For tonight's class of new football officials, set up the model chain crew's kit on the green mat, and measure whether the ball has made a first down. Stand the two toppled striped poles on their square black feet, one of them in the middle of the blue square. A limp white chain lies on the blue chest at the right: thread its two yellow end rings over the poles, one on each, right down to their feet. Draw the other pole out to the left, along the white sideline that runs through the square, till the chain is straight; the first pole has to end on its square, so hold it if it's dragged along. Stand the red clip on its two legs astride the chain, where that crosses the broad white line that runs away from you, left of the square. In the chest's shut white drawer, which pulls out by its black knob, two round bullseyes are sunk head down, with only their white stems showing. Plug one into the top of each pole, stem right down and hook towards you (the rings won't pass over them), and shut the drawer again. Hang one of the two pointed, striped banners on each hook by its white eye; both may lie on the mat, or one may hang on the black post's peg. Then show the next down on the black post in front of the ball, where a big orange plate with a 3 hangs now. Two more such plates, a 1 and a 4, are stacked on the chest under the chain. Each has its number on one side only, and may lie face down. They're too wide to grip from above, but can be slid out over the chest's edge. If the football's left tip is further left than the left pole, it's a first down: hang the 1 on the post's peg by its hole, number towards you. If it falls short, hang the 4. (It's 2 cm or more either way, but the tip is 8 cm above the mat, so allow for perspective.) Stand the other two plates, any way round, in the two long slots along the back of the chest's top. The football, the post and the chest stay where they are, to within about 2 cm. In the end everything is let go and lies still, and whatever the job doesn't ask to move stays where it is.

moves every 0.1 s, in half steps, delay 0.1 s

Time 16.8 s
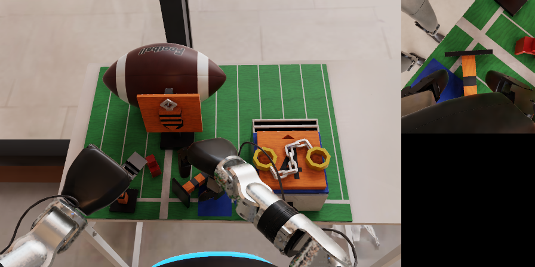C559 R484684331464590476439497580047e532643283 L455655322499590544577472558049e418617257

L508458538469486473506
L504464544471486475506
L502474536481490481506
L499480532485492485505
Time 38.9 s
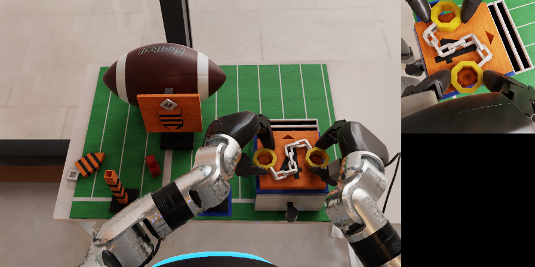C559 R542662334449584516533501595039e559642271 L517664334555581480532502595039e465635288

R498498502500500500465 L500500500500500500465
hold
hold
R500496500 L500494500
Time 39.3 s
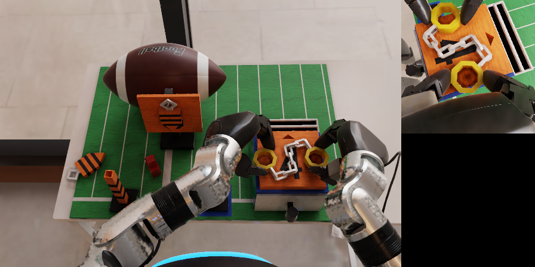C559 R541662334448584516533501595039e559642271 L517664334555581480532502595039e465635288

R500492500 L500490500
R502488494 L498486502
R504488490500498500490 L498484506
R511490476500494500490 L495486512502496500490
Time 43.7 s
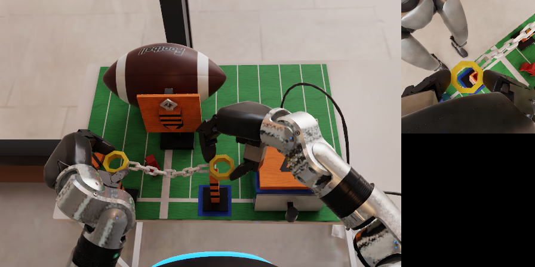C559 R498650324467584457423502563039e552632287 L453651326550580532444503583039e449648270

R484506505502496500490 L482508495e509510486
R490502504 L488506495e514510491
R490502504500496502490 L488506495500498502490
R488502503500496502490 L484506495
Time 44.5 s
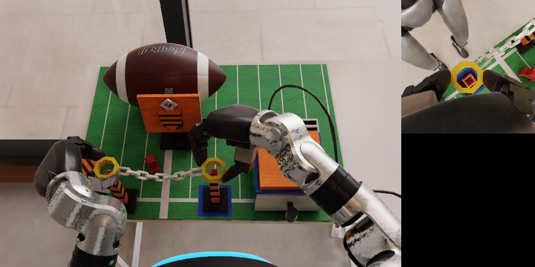C559 R495653325469584455420502560039e549633288 L449653324550580533441503581039e449650267

R496494504
R496494504
R496494504
R498496502
R498496502
hold
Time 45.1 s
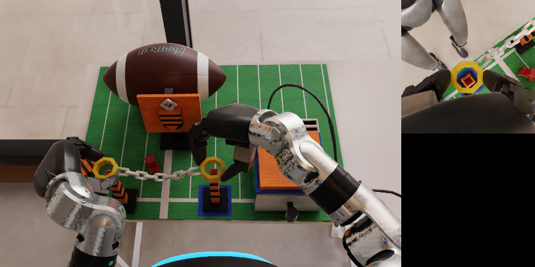C559 R494652325468584456420502560039e549633289 L449653324549581533441503581039e449650267

hold
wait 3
R500504500 L500502502
R502508502500498500490 L498506502
R502512502 L498512502
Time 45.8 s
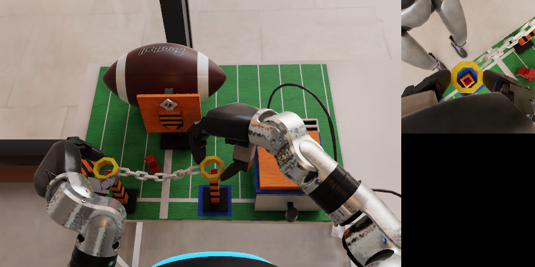C559 R494652325468584456420501560039e549633289 L449653324549581533442502581039e449650266

R502516500 L498516500
R500522498 L498520500
R500530498 L498524500
R502538496 L500530502
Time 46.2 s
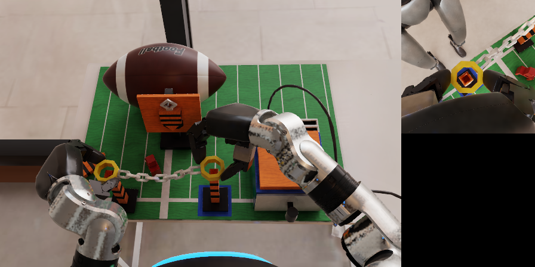C559 R494654326468584456420500560039e549633288 L449656324549581533442502581039e450651265

R502540496498498496490 L500534502
R502546496496496494490 L500542502
R500552496494494492490 L500548500
R502558496494492490490 L500552502
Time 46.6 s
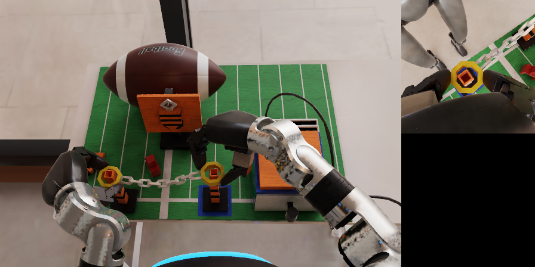C559 R494660326469584455419502559039e547634288 L449663324549581533441503581039e453653261

R502558496494492490490 L500554502
R502556496494492490490 L500554502
R502556496494492490490 L502554502
R502554496496494492490 L502550502
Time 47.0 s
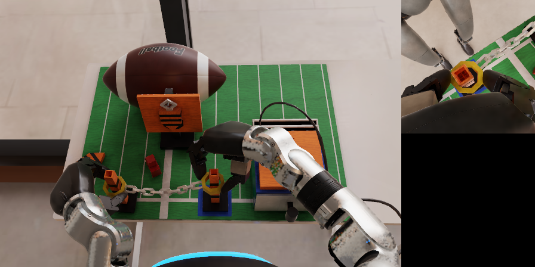C559 R494669326475584451417508556039e544635289 L448672324549581533441503581039e456655257

R502550496496496494490 L502546502
R504540496 L502536500
R504534496 L502530500
R504528496 L504524500
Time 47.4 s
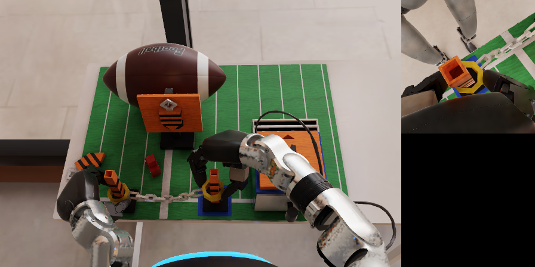C559 R494676326478583450417510554039e541636289 L448679324548581533441503581039e458655256

R500524496 L504522500
R500522496 L504520500
R500518496 L504516500
R502518496 L504516500
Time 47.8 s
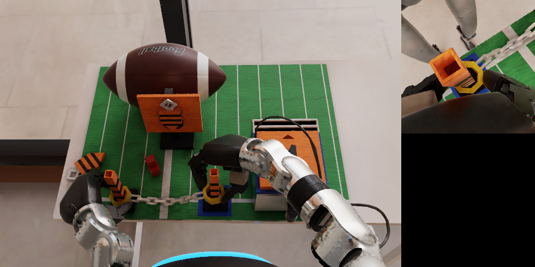C559 R494680326478583450417511555039e539636289 L448683324548581533441502581039e459655255

R502520496 L504516498
R500516496 L504512498
R502510496 L504508498
R502506496 L504504500
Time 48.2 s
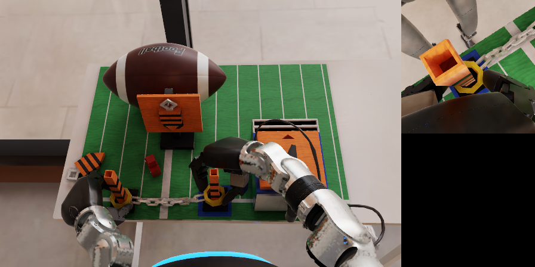C559 R494682326478584450417511555039e537636290 L448685324548581533441502581039e459656255

R500504496 L504502500
R500504496 L504502500
R500504496 L504500500
R500502496
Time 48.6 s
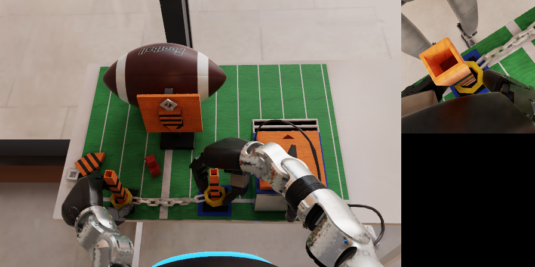C559 R495683326479584450417511554039e537636290 L448686324548581533441502581039e459656255

hold
hold
hold
hold
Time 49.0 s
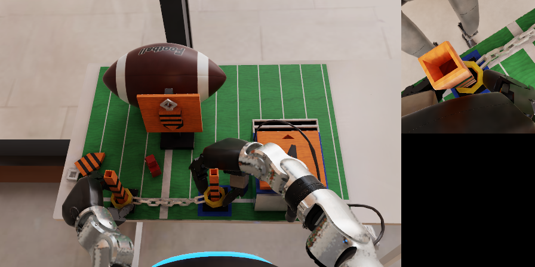C559 R495683325480584450416512553039e537636290 L448686324549581533441503581039e459656255

R500500500500500500523 L502500500500500500521
R500500500500500500523 L502500500500500502521
R500500500500500500520 L500500500500500502519
R500500500500500500513 L498500500500500502512
R500500500500500500509 L498498500500500502509
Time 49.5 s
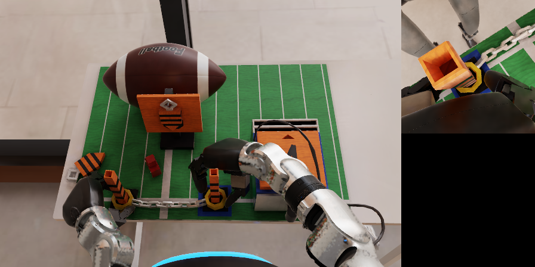C559 R495683325480584450416512553048e537636290 L449686324549581533441503581046e459656255

R500500500500500500507 L498498500500500502508
R500500500500500502506 L498500500500500502507
R500500500500500500505 L500500500500500500506
R500500500500500500505 L500500500500500500506
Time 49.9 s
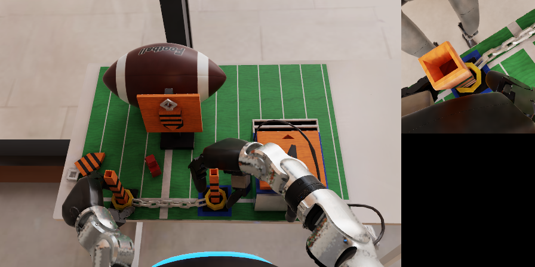C559 R495683325480584450416512553052e538636290 L448686324548581533441503581049e459656255

R504472506 L496488498500500500505
R506442510 L490474494500500500505
R503424514502498502500 L488464491500502500505
R501426516504498502500 L486464491500504500505
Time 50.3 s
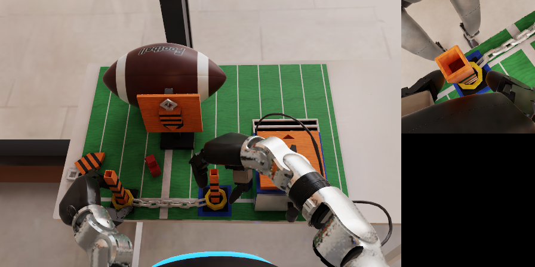C559 R496677326481584450416512553053e540635290 L447683324548581533441502581049e458655255

R499444516514490501500 L488472493500512502500
R497460514522482501500 L488480495498520502500
R497480512528474497500 L488488499498532502500
R497492512534468496500 L492494504498540502500
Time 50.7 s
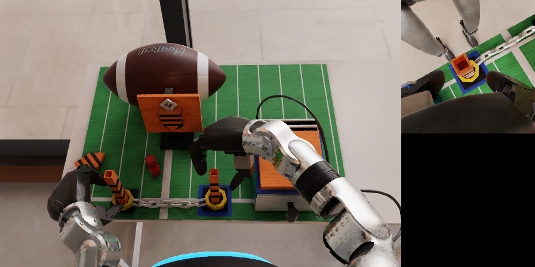C559 R495669328483588455413508548053e543632291 L445678323549583528448501586049e453655254

R497502512536466496496 L490496504498542502500
R499504512536466496500 L488496505498542502500
R501504512534466494500 L488494505498544500496
R501502512534466494500 L486494507498544500500
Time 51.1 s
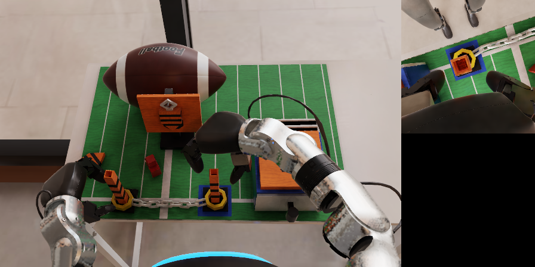C559 R495668330493596472405502531053e542630293 L443677324551585513472502596049e445652254

R503504514534466494500 L488494505500542500500
R503504514532464495500 L488492505500542500500
R504506506528470495500 L500496502500534498500
R502508494522474495500 L510498500500526498500
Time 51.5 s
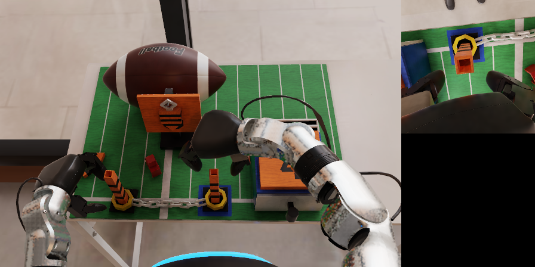C559 R495669332499600491401500510053e541627294 L441677324550586498498503600049e439648257

R501508482514484497500 L522502499502514496500
R499508476508490498500 L520498501502506496500
R499508478 L516498503
R499504484 L512498503
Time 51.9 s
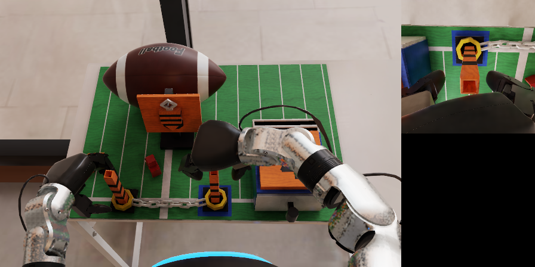C559 R495670328502600499400502500053e543628293 L445678324551586493508504600049e438648258

R499502488 L508498502
R501502488 L508498502
R501500488 L508500500
R500500490 L508500500
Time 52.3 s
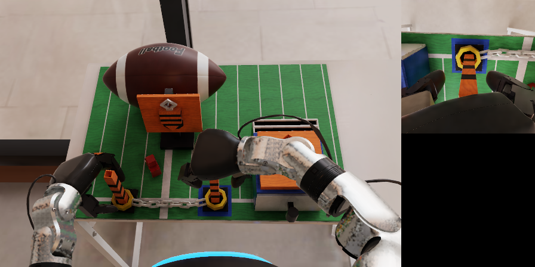C559 R495671326502600499400502499053e545630292 L447678324551586493508503600049e439648258

R498498496
L498496502
R502496504 L494496502
R502498504 L494496502
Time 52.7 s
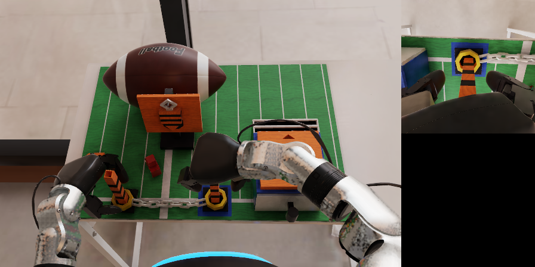C559 R495672324502600499400502499053e547631291 L449679324551586493508503600049e440649257

R502498504 L494496502
L494496502
L494496502
L496496502
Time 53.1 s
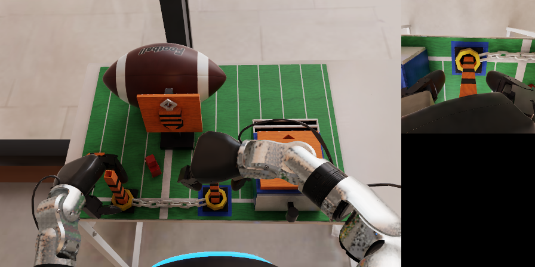C559 R495671324501600500400501500053e547631291 L449679324551586493508503600049e440649257

hold
hold
hold
hold
R498500500502500500460 L500500500500502500460
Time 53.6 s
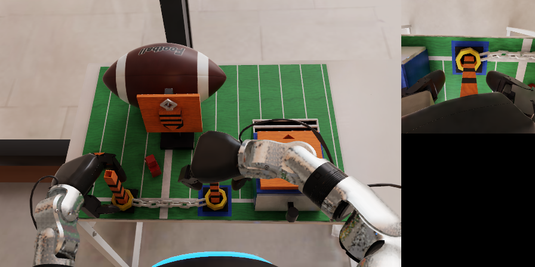C559 R495671325501600500400501500053e547631291 L448678324551586494507503600049e440649257

R498500500502500500460 L500500500500502500460
R498500500502500500460 L500500500500502502463
R500498500500500500475 L500500500500500502480
R500498500500500500489 L498500500500500502489
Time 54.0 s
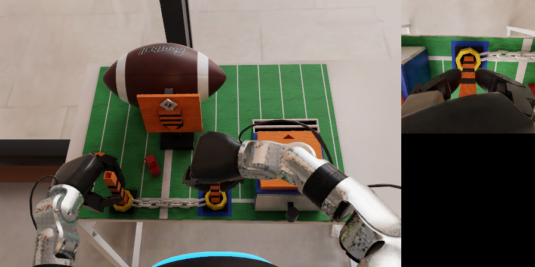C559 R495672325502600500400502500015e547631291 L448678324552585494507503600015e440649257

R500498498500500500489 L500500500500500500488
R500498500500500500489 L500500500500502500488
R500498500 L492500502
R502498500 L484500503
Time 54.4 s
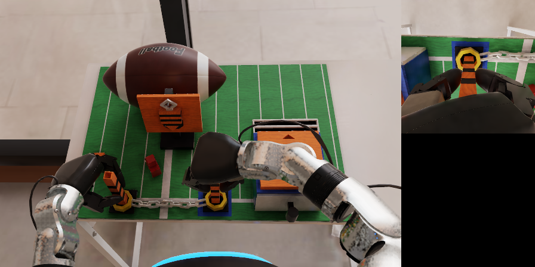C559 R495672324502600500400502500015e547631291 L448678324551586494508503600015e440649257

L484500503
L482500503
R500500498 L482500503
L480500503
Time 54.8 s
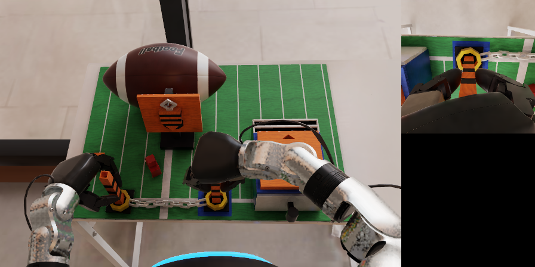C559 R495671324502600500400502500015e547631291 L446678324551586493509503600015e439648258

R502500498 L482500503
L482500503
L484500503
R504500500 L484502501
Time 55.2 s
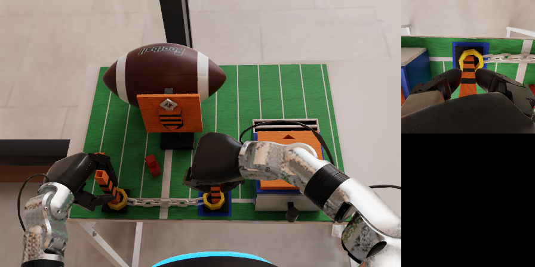C559 R495671324501600500400501500015e548631290 L444678325551586493510503599015e438647259

R506502500 L486500501
R504502500 L488500501
R504502500 L490500502
L490500502
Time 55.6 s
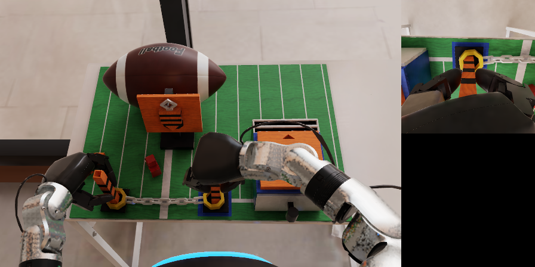C559 R495671324501600500400501500015e548631290 L444678325552585493510502599015e437647259

L490500502
L490500502
L492500502
L494500500
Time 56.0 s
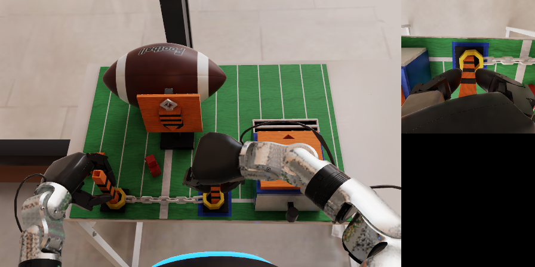C559 R495671324501600500400501500015e548631290 L443678325552585493510502600015e437647259

L494500500
L496500500
hold
hold
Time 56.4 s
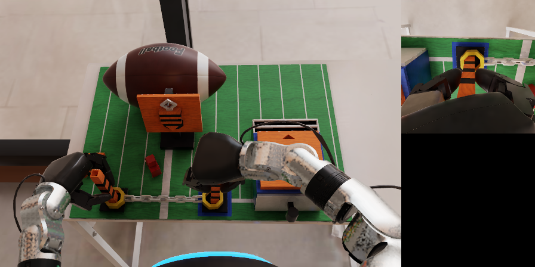C559 R495671324501600500400501500015e548631290 L443678325552585494509502600015e437647259

hold
R502502502500500500535 L498502500500500500533
R500500502500500500535 L498502500500500500533
R500502500500500500528 L500502498500500500528
R494498498500498502518 L514500499500504498518
R492498498500498502512 L514498499500504498513
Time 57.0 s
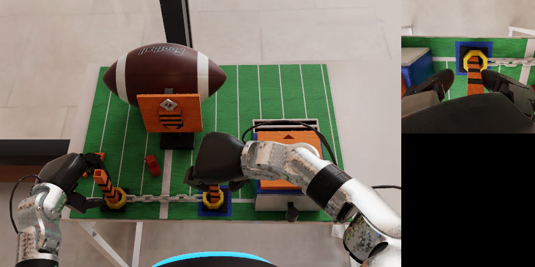C559 R497672324503600500400503501034e548631290 L441679325551586495506503600032e437647259

R492498498500496504509 L510500500500504498509
R494498498500498502507 L508500500500502500508
R496498498500498502505 L506500500500502500507
R496498500500500500505 L502500500500500500506
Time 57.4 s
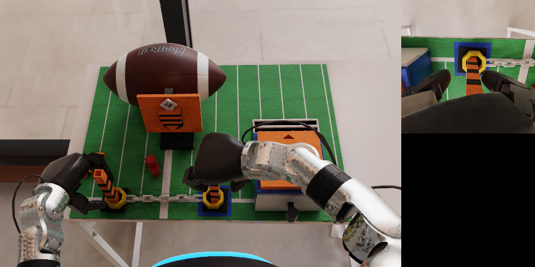C559 R496672324501600500400501500040e548631290 L442678325551586494507503600037e437647259

L500500500500500500506
R499490524502500500500 L476490501500500500505
R502482548 L454478500500498500505
R509472556510500504500 L450452498498494502505
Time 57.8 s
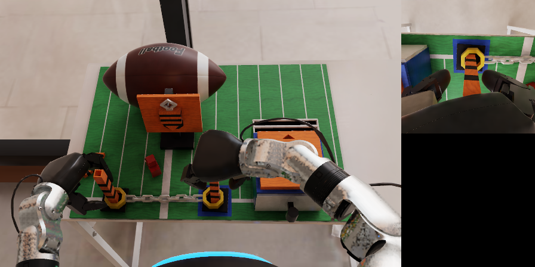C559 R495670326501600501400501500041e547630291 L440678325550586493508503600037e436646259

R522472547516502505500 L462432498498490504505
R529468529524502507500 L488416501496486508505
R525462519530502509500 L504412504496482510505
R520460511530502511500 L512416507496482510505
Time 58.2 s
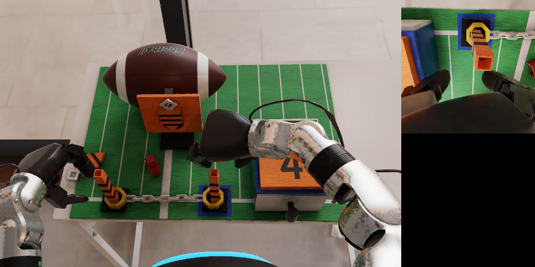C559 R498666333499600509400499500041e546626294 L435669324549587493504506600037e433644259

R520462501532500511500 L523428519497480514500
R524460495534500512500 L535440530495478516500
R522464495532500511500 L535456530497478514500
R519468487532500511500 L538484536497476514500
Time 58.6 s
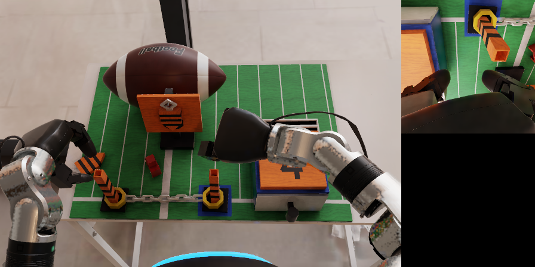C559 R504660333493596528400493500041e556626288 L441654328543590496492508599037e435642266

R521472479534500510500 L546506544497474516500
R525476479532500507500 L544514546497476516500
R521478475534498508500 L538532540497474520500
R522486467534498508500 L536548538499474520500
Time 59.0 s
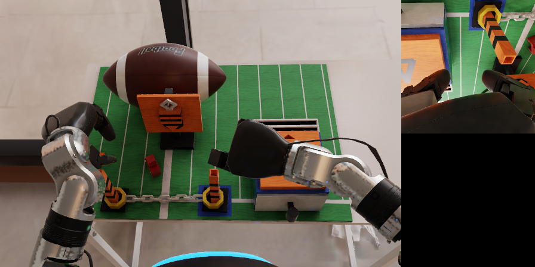C559 R507656329488589544401487498041e564627281 L450654335537593500480508598037e442641275

R524490465534498506500 L536550536501476520500
R524490463538496508500 L531554525501476520500
R528494459540496508500 L531560515503476518500
R524496465534496506500 L526550509503482516500
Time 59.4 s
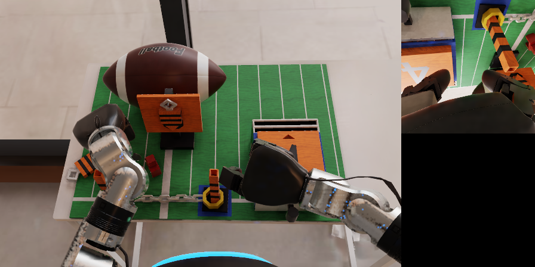C559 R512657322483580558402484493041e570628272 L457664340529596503466507594037e452643280

R530498465538496506500 L516538503503486514500
R538508462542494506500 L508532500503490512500
R556524459546492504500 L508518500504494508500
R560526463550490504500 L502508500502498506500
